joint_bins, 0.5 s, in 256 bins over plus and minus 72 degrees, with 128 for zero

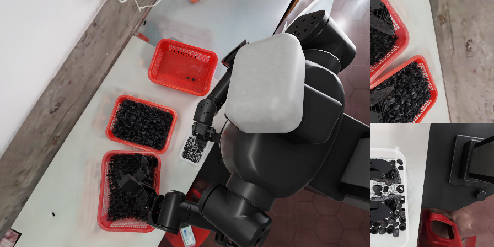R joints -28 -15 88 -88 60 -20 65, 95 94 25, -21 20 -96, -12 97 23, 19. L joints 30 8 24 -131 -1 41 -37, 377 331 220, 78 -23 -58, -29 -96 -1, 92. Camera 172 149 1123, 6 -10 -99, -87 -49 0

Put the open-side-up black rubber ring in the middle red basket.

128 129 128 130 128 127 127 40 128 128 128 128 128 128 128 255
